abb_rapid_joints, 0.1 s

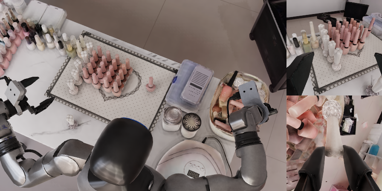R joints -82 -75 62 1 46 71 14, 368 -288 136, 58 -22 -79, 47 -69 54, 23. L joints 21 41 66 1 -36 21 -82, 166 343 160, 86 -46 -23, -47 -88 4, 82. Camera -163 -116 1320, 34 14 -93, 38 -93 0
T_ROB_R: MoveAbsJ [-82.2,-75.4,61.6,0.5,46.5,71.0,13.8], vmax, fine, tool0;
T_ROB_R: g_MoveTo 22.8;
T_ROB_L: MoveAbsJ [21.4,40.7,65.7,0.6,-35.8,20.7,-82.2], vmax, fine, tool0;
T_ROB_L: g_MoveTo 81.8;

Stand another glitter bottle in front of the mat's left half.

T_ROB_R: MoveAbsJ [-82.6,-75.9,61.4,0.4,46.3,71.8,13.4], vmax, fine, tool0;
T_ROB_R: g_MoveTo 0.0;
